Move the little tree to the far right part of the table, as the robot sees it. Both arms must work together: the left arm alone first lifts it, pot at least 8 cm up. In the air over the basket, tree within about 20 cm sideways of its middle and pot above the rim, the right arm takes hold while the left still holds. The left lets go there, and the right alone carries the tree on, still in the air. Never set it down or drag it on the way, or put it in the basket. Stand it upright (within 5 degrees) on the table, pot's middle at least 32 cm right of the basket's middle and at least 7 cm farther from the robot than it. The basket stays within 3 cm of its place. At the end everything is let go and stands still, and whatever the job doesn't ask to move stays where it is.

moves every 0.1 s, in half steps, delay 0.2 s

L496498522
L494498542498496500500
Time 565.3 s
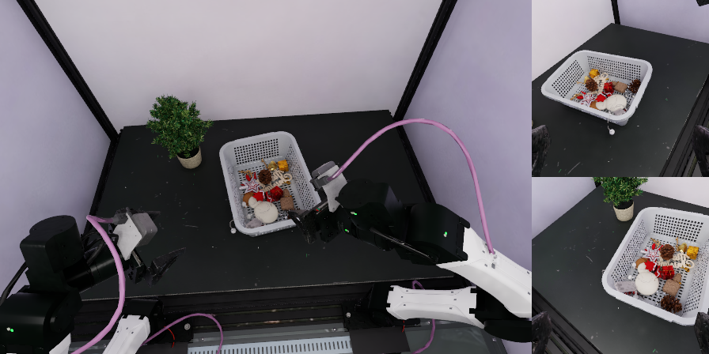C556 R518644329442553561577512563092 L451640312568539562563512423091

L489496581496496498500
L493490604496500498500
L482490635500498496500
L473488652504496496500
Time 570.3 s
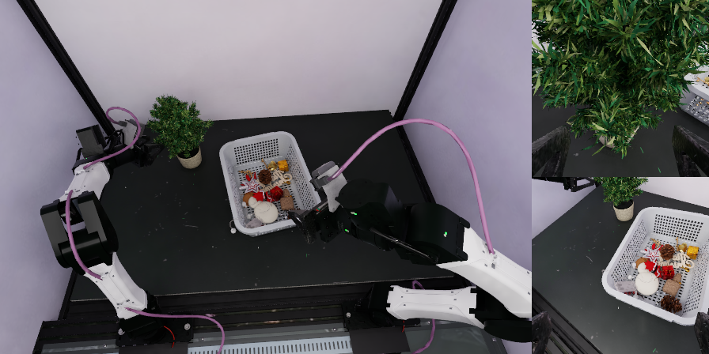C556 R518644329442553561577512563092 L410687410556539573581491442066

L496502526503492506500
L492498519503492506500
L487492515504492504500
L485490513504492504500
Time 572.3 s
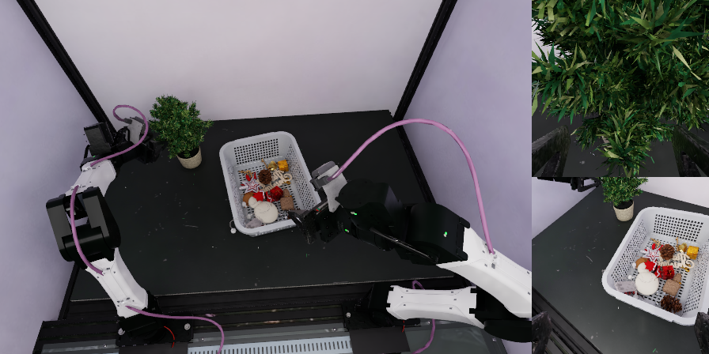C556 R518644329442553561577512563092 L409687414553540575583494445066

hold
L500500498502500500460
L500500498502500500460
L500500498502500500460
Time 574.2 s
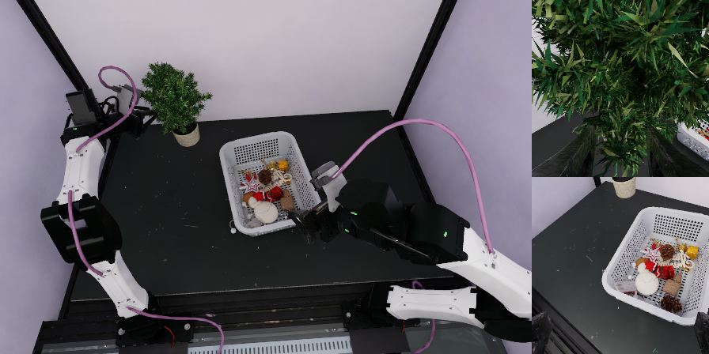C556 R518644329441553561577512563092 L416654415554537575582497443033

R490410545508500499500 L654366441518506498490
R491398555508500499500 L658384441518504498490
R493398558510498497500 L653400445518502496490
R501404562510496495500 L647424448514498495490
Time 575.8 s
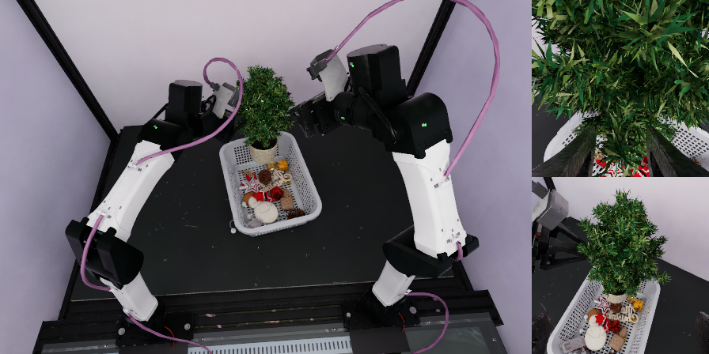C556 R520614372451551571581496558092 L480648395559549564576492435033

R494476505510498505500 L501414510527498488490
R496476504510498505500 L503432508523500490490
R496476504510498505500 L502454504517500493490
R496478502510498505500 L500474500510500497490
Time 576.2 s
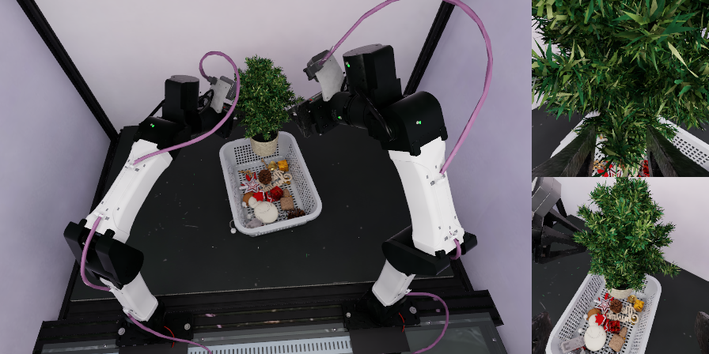C556 R519614373451550571581496559092 L480640397560541568576494436033

R496482502508498505500 L498482498506500499490
R498488500 L498488496
R500494498 L498492496
R502498496
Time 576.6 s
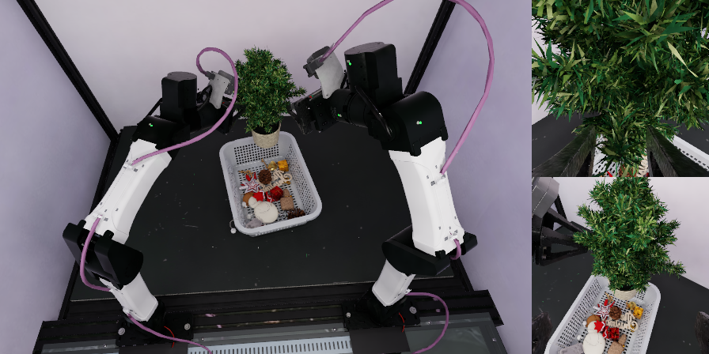C556 R518611374449546573580495559092 L480637397561538570576495436033

R504502496
R504502496 L500506502
R504502496 L500508502
R504502496 L500508502
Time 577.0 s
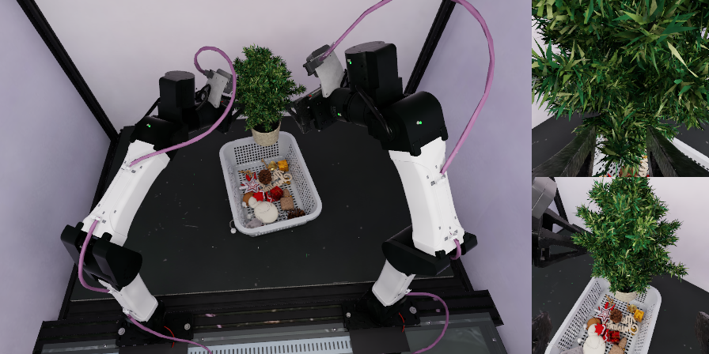C556 R518611374449546573580495560092 L480636397561537570576495436033

R504500496 L500508502
R502500498 L500508502
L500508502
L500508502
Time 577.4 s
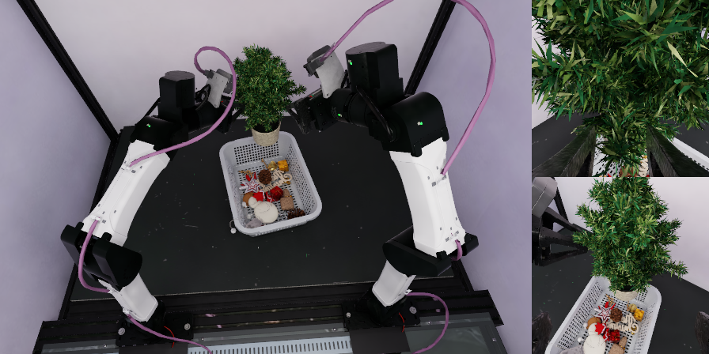C556 R518611373449546573580495560092 L480636397561537570576495436033

L500506502
R493508513498500500478 L500508502
R486516527498500500478 L500506502
R474526548498500502486 L500506502
R460536567 L500506502
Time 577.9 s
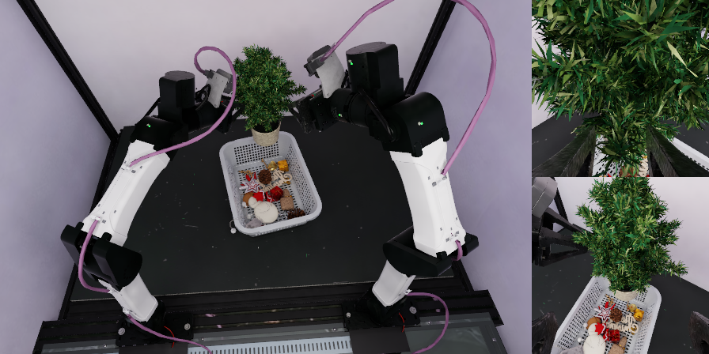C556 R518611374449546573580495559071 L480636397561537570576495436032

R455540574500498504500 L500506502
R453538578 L500506502
R456536572 L500506502
R456524565 L500506502
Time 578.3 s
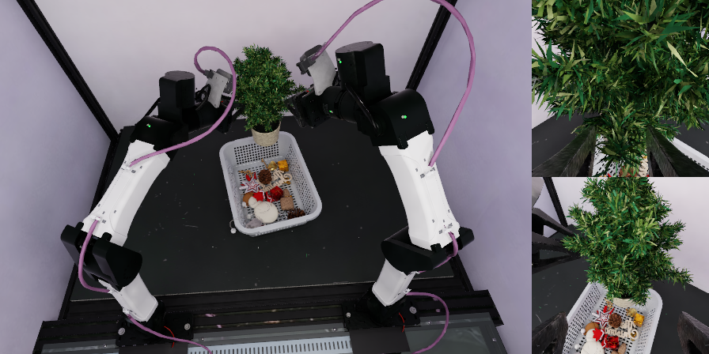C556 R514616381449547572580496560071 L480636397561537570576495436032

R459524557 L500506502
R462528551 L500506500
R464530545 L500506502
R467532539 L500506502
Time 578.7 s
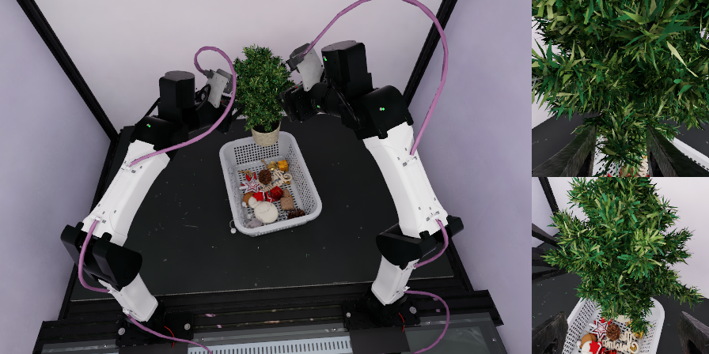C556 R510619388448545573580496560071 L480636397561537570576495436032

R467532535 L500506500
R469532535 L500506500
R473528530 L500506500
R478524524 L500506500
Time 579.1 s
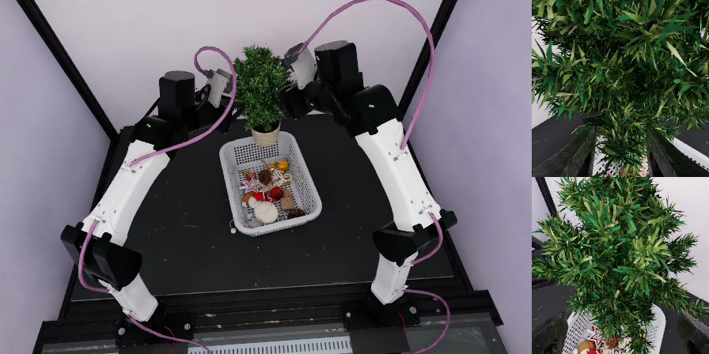C556 R508621392448544573580496560071 L480636397561537570576495436032

R481522516 L500506500
R483520515 L500506500
R483520515 L500504500
R483520513 L500506500
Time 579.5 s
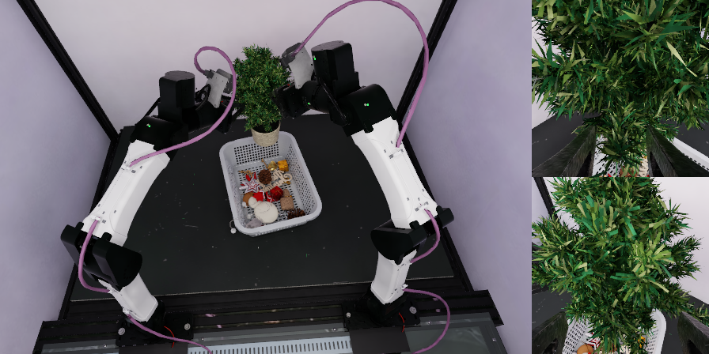C556 R507621393448544573580496560071 L480636397561537570576495436032

R485520511 L500506500
R489516507 L500504500
R496506502 L500506500
L502506500
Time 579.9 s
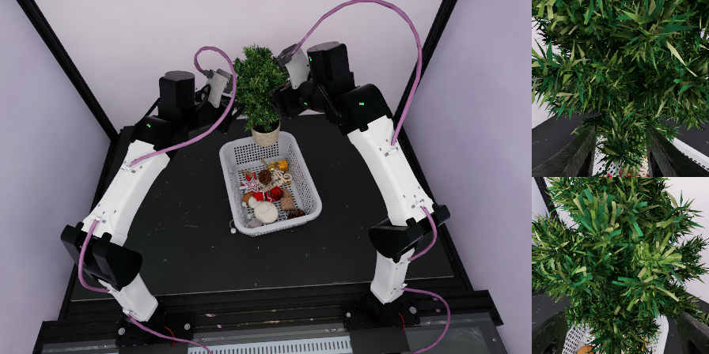C556 R505624395447545572580497560071 L480636397561537570576496436032

L502504500
L502504500
L502504500
R500498498500500500460 L502504500
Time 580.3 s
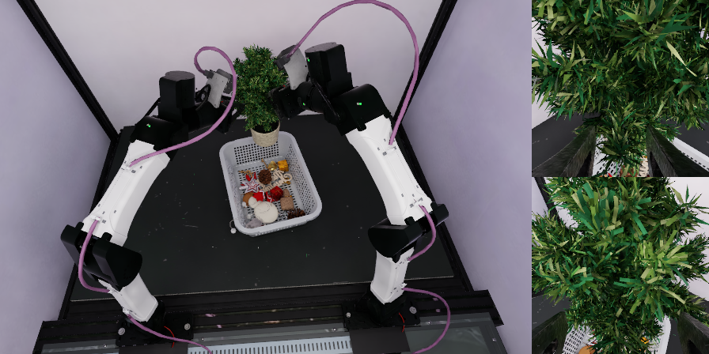C556 R505624395447545572580497560071 L480636397561537570577496436032

R502498498500500500460 L502504500
R502498498500500500460 L502504500
R502498500500500498460
R504498500502500496460 L502504500
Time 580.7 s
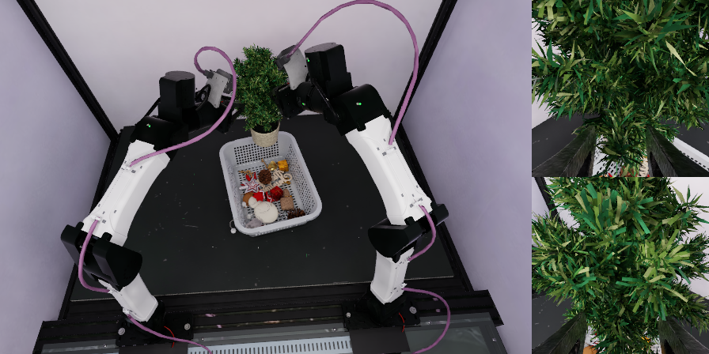C556 R504624395447545572580499560043 L480636397561537570577495436032

R504498500502500496460
R504498500502500496460 L502504500
R504498500 L502504500
hold
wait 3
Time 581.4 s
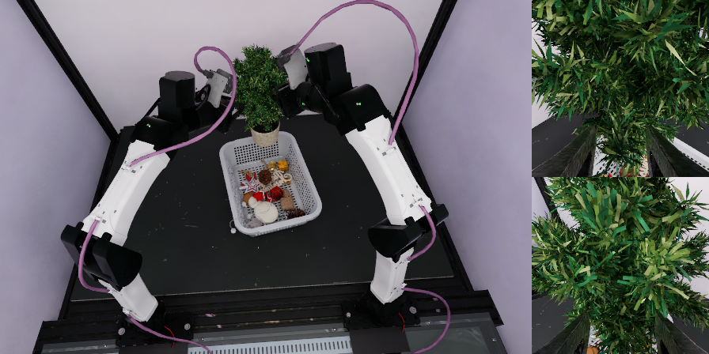C556 R504624395447545572580499560042 L480636397561537570577495436032

hold
hold
R502486500506498501490 L500516500496500502534
R500474500510498503490 L498530500492500505534
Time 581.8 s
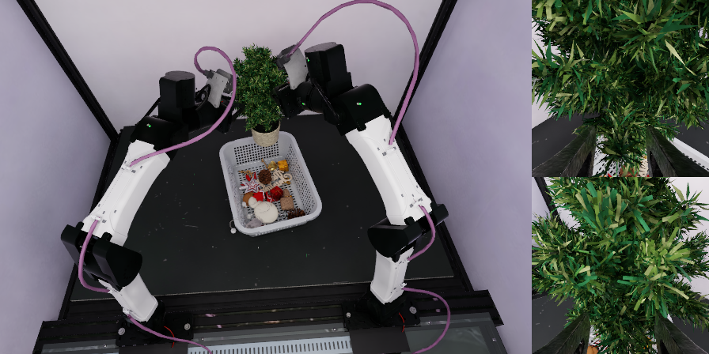C556 R505624395447545572580499560042 L480636397561537570576495436032

R500462500513498507490 L496542498487498507531
R492440497517498517490 L490558497479496510500
R490422495522498522490 L490568497475494510500
R491408493524498526490 L488578495471494512500
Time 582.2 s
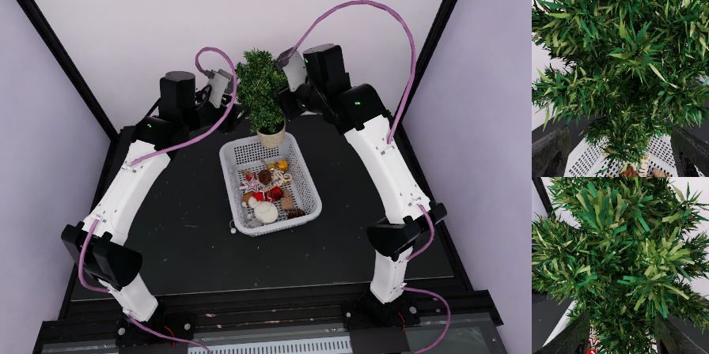C556 R506626396450548572580493560042 L481636397562536569575496434064

R491404493526498528490 L477574482471494512500
R492402495526498530490 L467568469469494511500
R512398499526504530490 L452556454471494512500
R532392503524508530490 L441530437475494510500
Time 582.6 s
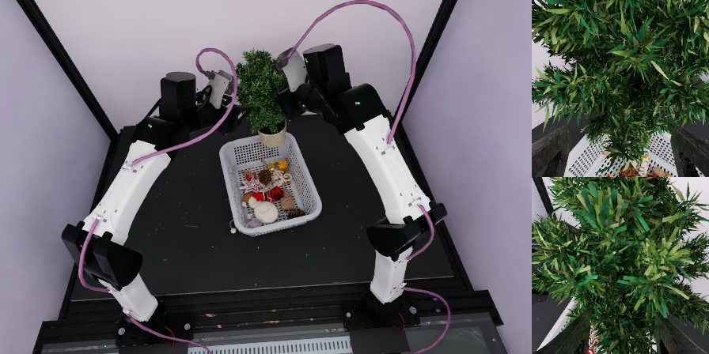C556 R506626395450548572579492560041 L480639397562539568575495434064

R567382510524518530490 L433502418479494506500
R603372517524526530490 L430488408482496504500
R632386527524536528490 L430492406480498504500
R646410531520540526490 L430506408478498504500
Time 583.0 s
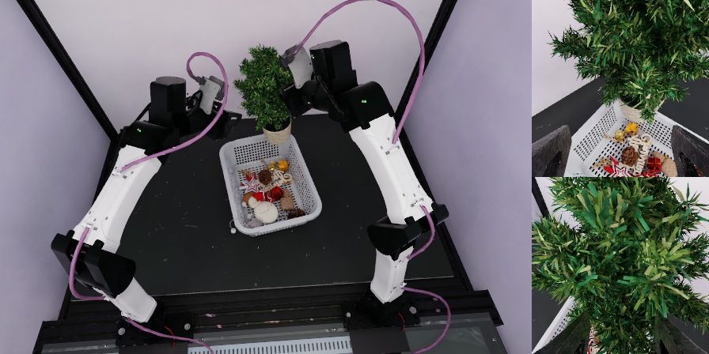C556 R514621397454545576583492555041 L472635390560539570577495436064

R650442531516540523490 L442526423473498506500
R653450523516542521490 L455538434471500506500
R653448517522542522490 L474548454471500506500
R649432517532542523490 L485554467471500506500
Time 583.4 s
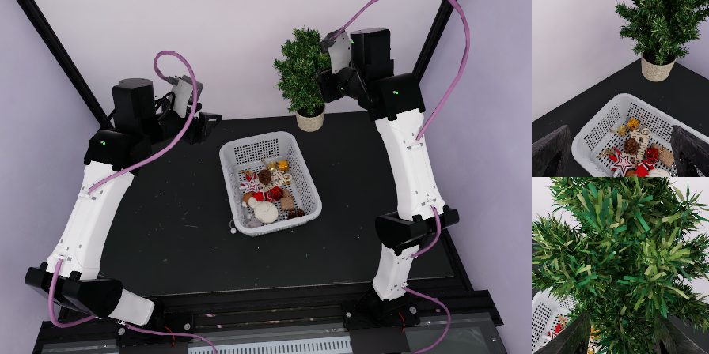C556 R538623405472549582593492536041 L463627380560537571577496437064

R645426518538540523490 L490554473471500506500
R644422524542542522490 L490554477473498506500
R626436527542538520490 L490550477473498506500
R610452526541534518490 L490548479475496506500
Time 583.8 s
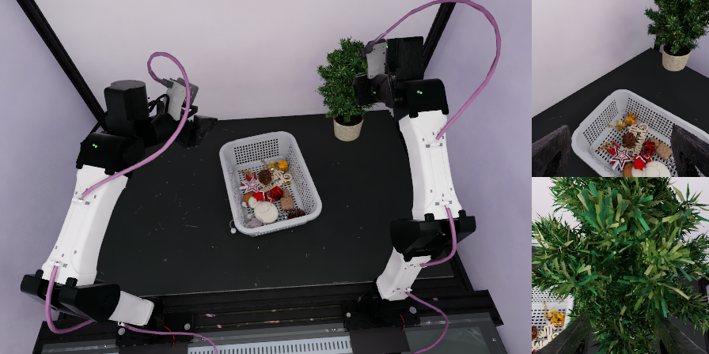C556 R564631408491553584599492515041 L463628379561538570577495436064

R577480519539524517490 L490546481478496504500
R553494515539518515490 L491538485482498504500
R525502510541512516490 L493528487486498503500
R507498511543508514490 L495516492490498501500
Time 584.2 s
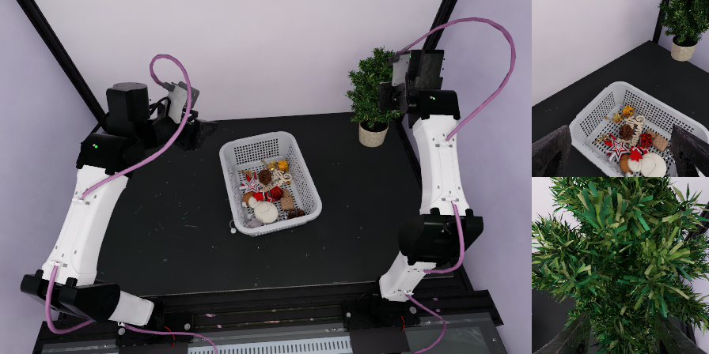C556 R580645411503557582600493501041 L462632377560544567577493436064

R499476514545506514490 L497506494
R499456516545506514490
R498420518549506512490
R498396518549506512490 L500494502
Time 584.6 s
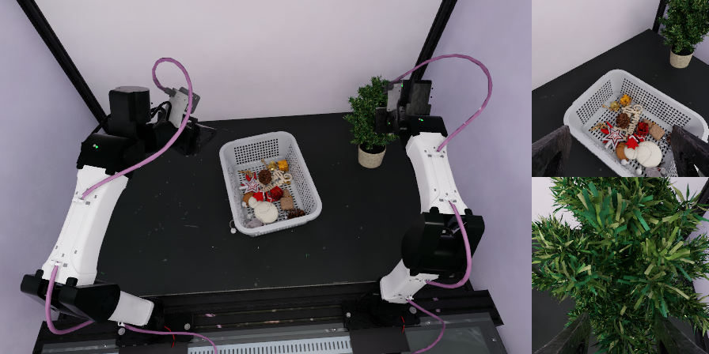C556 R581664410504561579600494500041 L461635376559548565577490437064

R499384514549506512490 L500494502
R497384512547506512490 L500494502
R497388510545506514490 L500494502
R497394508543506514490 L500494502
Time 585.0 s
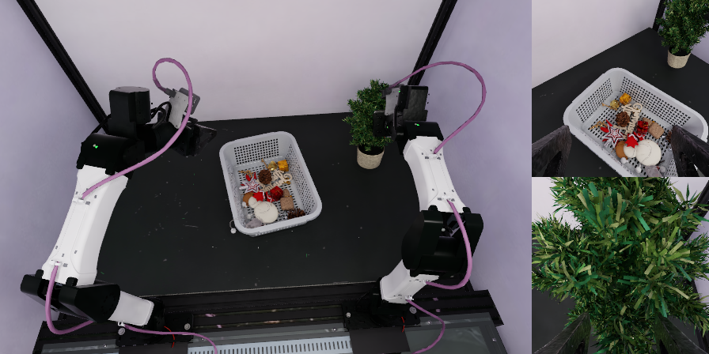C556 R581664411504559581600493500041 L461635376559548565577490437064

R497402508539506511490 L500494502
R497420512533504509490 L500494502
R499446516526502506490 L500494502
R500472520516500505490 L502494502
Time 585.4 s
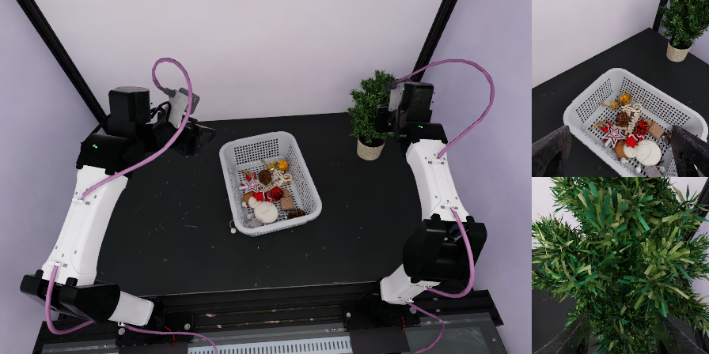C556 R581654410504549587600497497041 L461635376559548565577490437064

R501488516510500503490 L502494502
R501496512 L502494502
R501500510 L502494502
R501504508 L500496502
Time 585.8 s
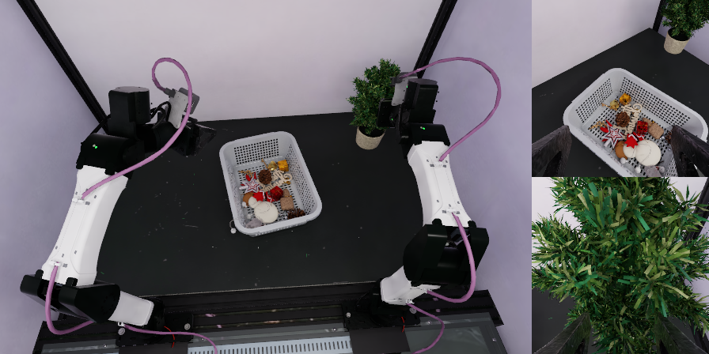C556 R581650411504543590600500495041 L461635376559548565577490437065

R501506506 L500496502
R500508504
R500510504
R500510504
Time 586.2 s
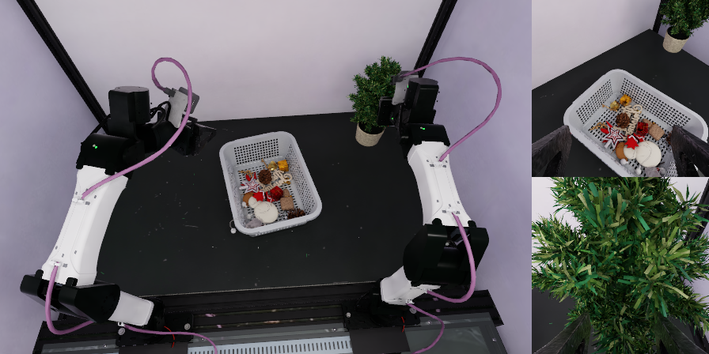C556 R581649412504542591600500496041 L461635376559547565577490437065

R500510504
R500506502
hold
hold
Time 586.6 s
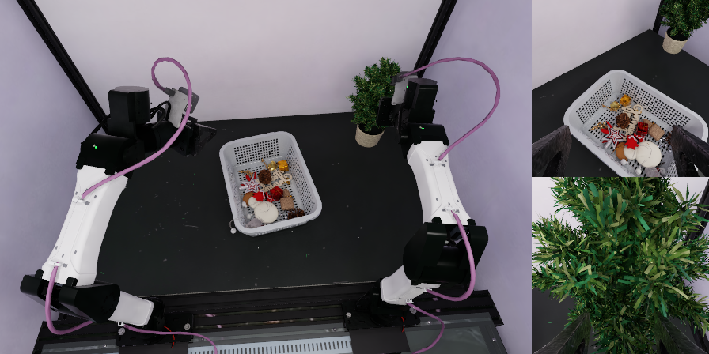C556 R581651412504543590600500496041 L461634376559547566577490437065

hold
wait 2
R498522498
R498546496498500498490
R496576496496500498490
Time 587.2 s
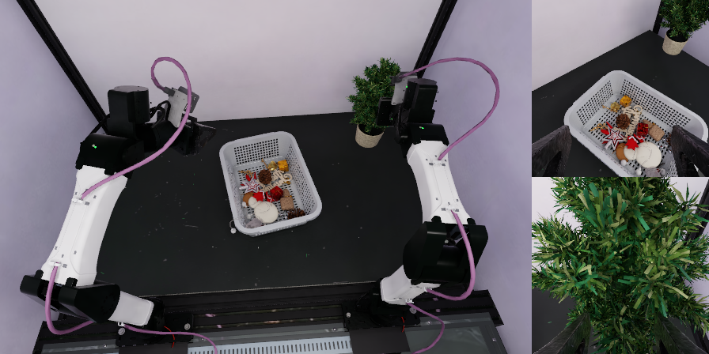C556 R581652412504543590600500496041 L461634376559547566577490437065

R495588492
R495562494502500498490
R496532496508500499490
R498504500514500497490
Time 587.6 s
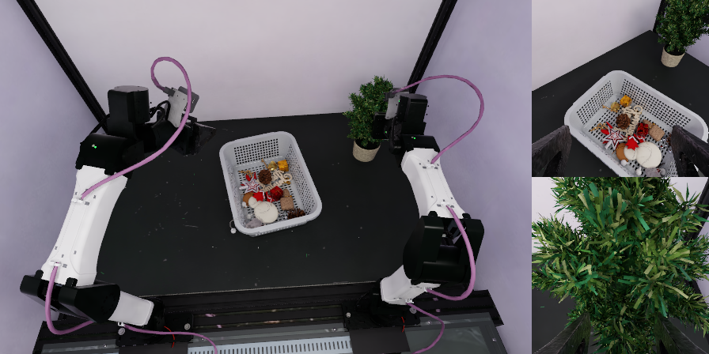C556 R582670411504551586600500496041 L461634376559547566577490437065

R498496504516500497490
R496502502514500497490
R496510498510500497490
R497514492504500498490
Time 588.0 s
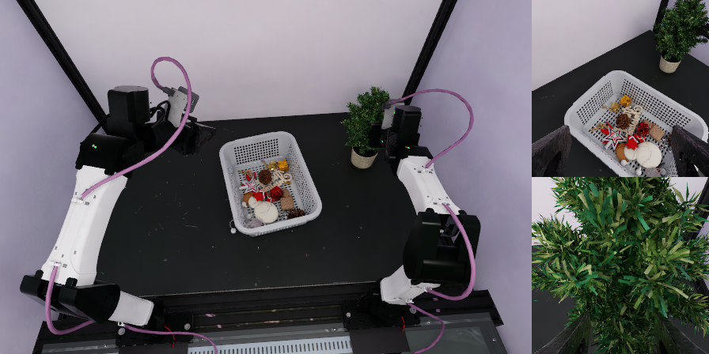C556 R582674412504547588600500496041 L461634376559547566577490437065

R497518488498500500490
R495520484492500499490
R496526482488500501490
R494526481488500501490
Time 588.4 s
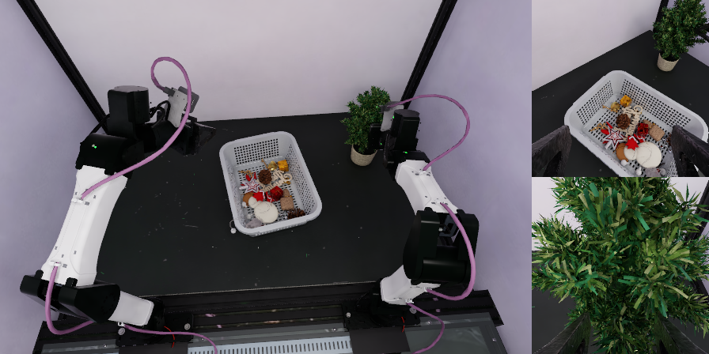C556 R582675412504545589600500496041 L461634376559547566577490437065

R496526482488500501490
R496526482488500501490
R496526482488500501490
R494526481488500501490
R494526481488500501490
R496526482488500501490
R495526484488500501490
R497526486490500499490
R497524488490500499490
R497524490490502499490
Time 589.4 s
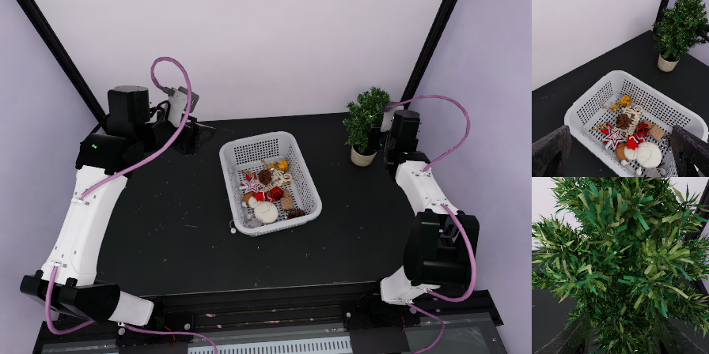C556 R582675412504545589600500496041 L461634376559547566577490437065

R499524492490502501490
R501524494490502501490
R503524494490500501490
R503524494490500501490
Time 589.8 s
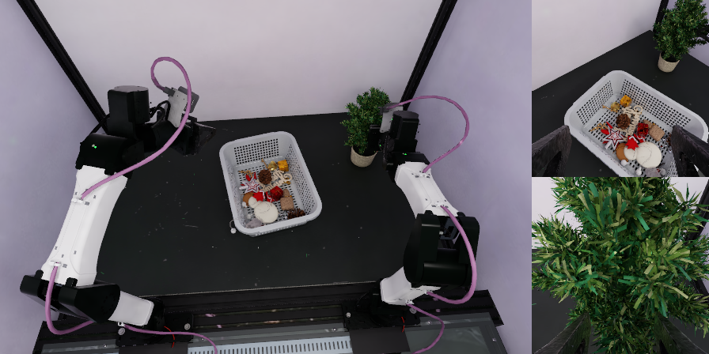C556 R581675411504545589600499496041 L461634376559547566577490437065

R503522494492500501490
R503522494492500501490
R503522494492500501490
R501522494492500501490
R498520496492500501490
R498518496494500501490
R500518496494500501490
R500518496494500501490
R498518496494500499490
R498516498494500499490
R498516498494500499490
R502516496494500499490
R502516496
R502516496
R500514498
R500514498
R498514498
R498514498
R500514498
R502514498
R502514498
R500514498
R500506498498500500490
R500498498
R502500498500500500527
R502500500500500500527
R502500500500500500526
R499492506
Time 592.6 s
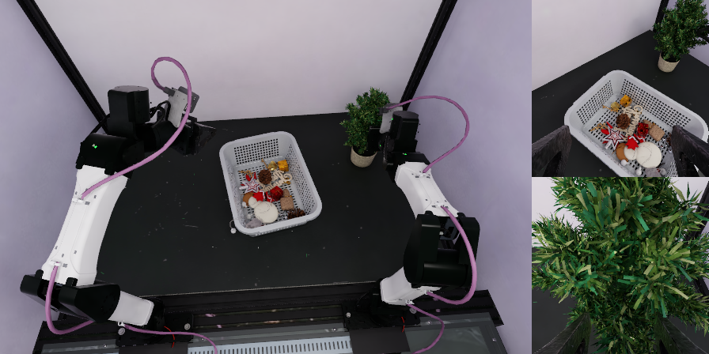C556 R581677410504548588600499496065 L461634376559547566577490437065

R498448522522498500500
R498444524524498500500
R498444524524498500500
R495436508522498500500
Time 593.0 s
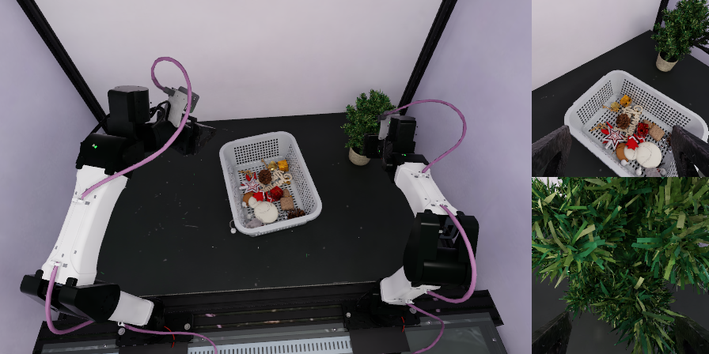C556 R581683407505555583600498496066 L461634376559547566577490437065

R495428492522498500500
R495420469522498500500
R498412452522500500500
R497404438522500498500
R502400434522502498500
R502402428522502498500
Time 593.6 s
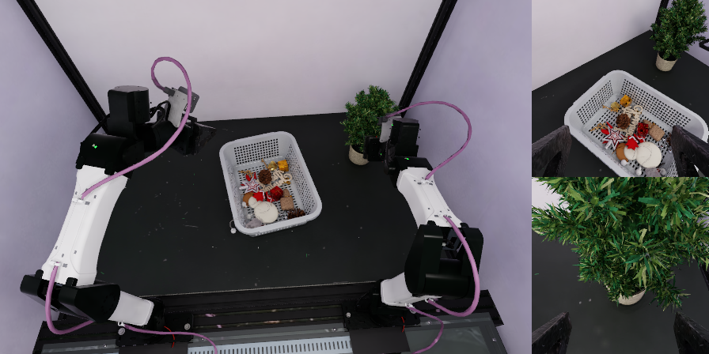C556 R580678400503555583600499497066 L461634376559547566577490437065

R504410426520502498500
R505422438518502498500
R506432454516502497500
R506448478516502497500
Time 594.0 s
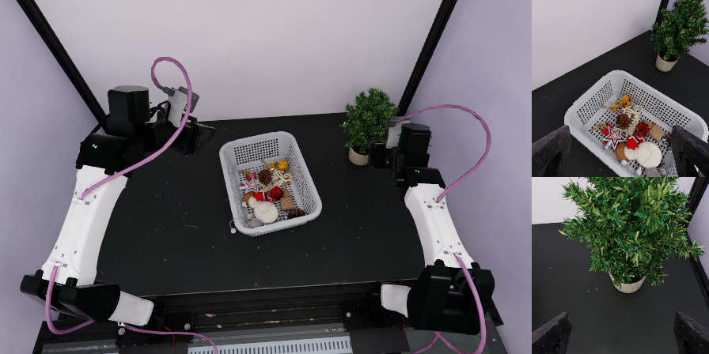C556 R579669388503553585600500497066 L461634376559547566577490437065

R508458495516502497500
R508456505518502498500
R509452509520502496500
R507450511522500496500
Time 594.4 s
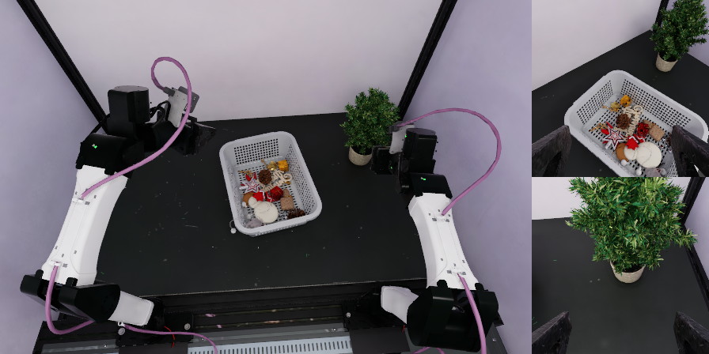C556 R579669384503555583600500497066 L461634376559547566577490437065

R507448513522500496500
R507448513522500496500
R505454514520500496500
R503462514518500498500
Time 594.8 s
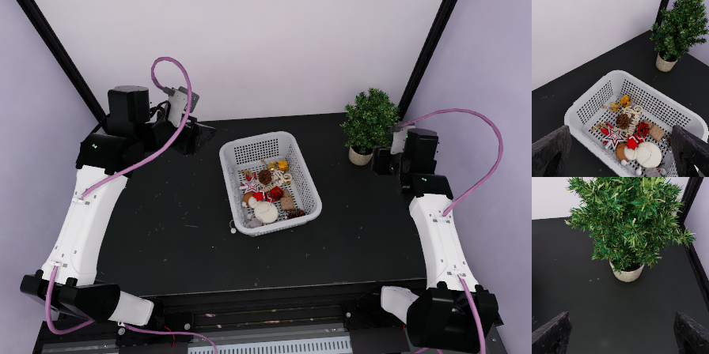C556 R580667383503554584600500496066 L461634376559547566577490437065

R503472512512500497500
R501482508508500499500
R502490504
R500496502
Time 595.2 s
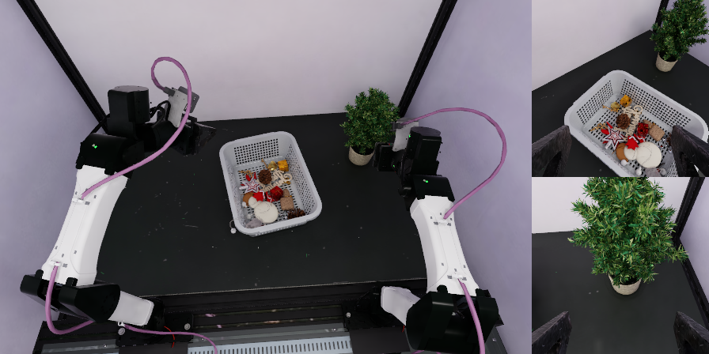C556 R580663385504548588600499496066 L461634376559547566577490437065

hold
hold
hold
hold
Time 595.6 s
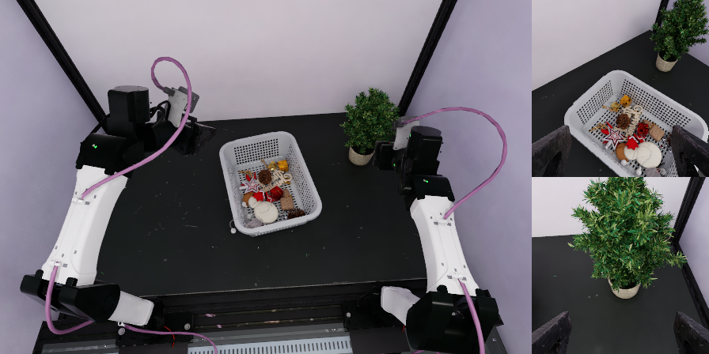C556 R580662385504547588600499496066 L461634376559547566577490437065

hold
hold
hold
hold
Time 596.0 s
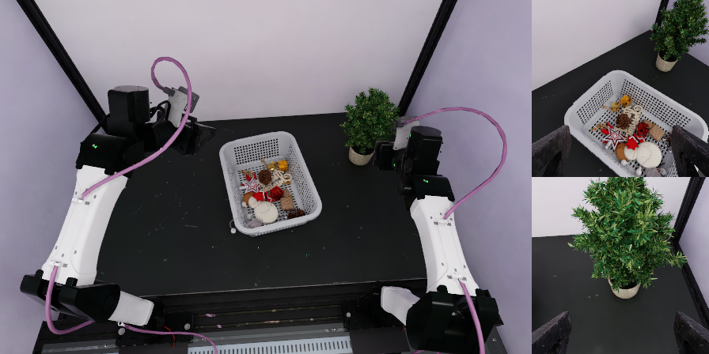C556 R580662385504547588600499496066 L461634376559547566577490437065

hold
hold
hold
hold
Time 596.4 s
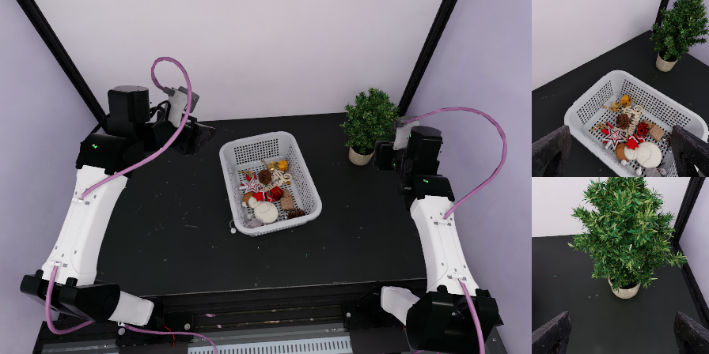C556 R580662385504547588600499496066 L461634376559547566577490437065

hold
hold
hold
hold
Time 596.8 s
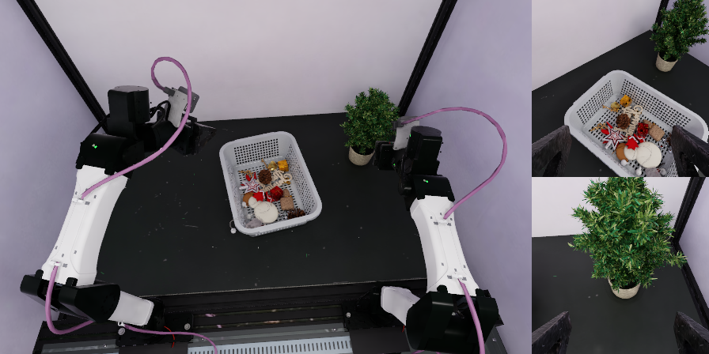C556 R580662385504547588600499496067 L461634376559547566577490437065

done
